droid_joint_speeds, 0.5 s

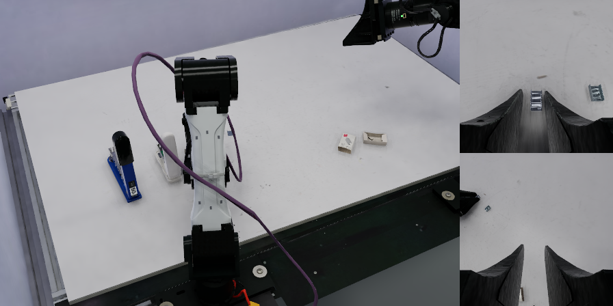R joints 4 70 49 -4 -32 3, 354 -189 213, 72 59 -36, 52 -81 -27, 25. L joints -20 118 26 79 -4 -1, 403 168 17, 93 -28 -22, -29 -96 0, 24. Camera -425 479 755, 67 -31 -67, -42 -91 0

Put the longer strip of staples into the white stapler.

[0.00, 0.00, 0.00, 0.00, 0.00, 0.00, 0.72, 0.00, 0.00, 0.00, 0.00, 0.00, 0.00, 0.84]
